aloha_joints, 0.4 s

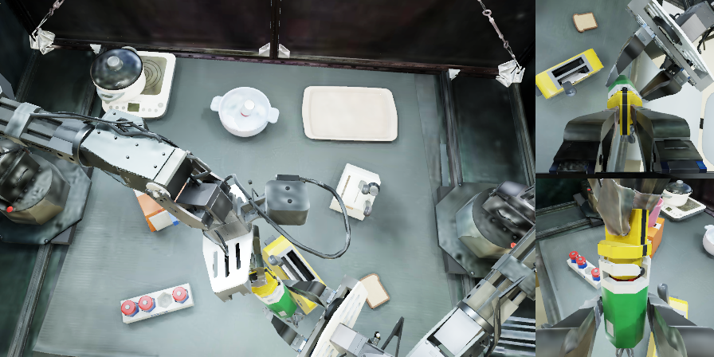R joints 48 11 10 -63 71 -77, -201 -44 220, 44 73 -52, 86 -50 2, 38. L joints -18 10 -17 -7 64 -32, -183 -14 287, -26 -47 -84, -91 -16 37, 10. Camera -305 -25 877, 41 1 -91, 7 -100 2
[-0.314, 0.183, -0.299, -0.119, 1.124, -0.564, 0.16, 0.845, 0.196, 0.167, -1.102, 1.237, -1.341, 0.63]

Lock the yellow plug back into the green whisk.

[-0.321, 0.209, -0.273, -0.111, 1.110, -0.579, 0.00, 0.848, 0.198, 0.167, -1.094, 1.239, -1.339, 0.00]
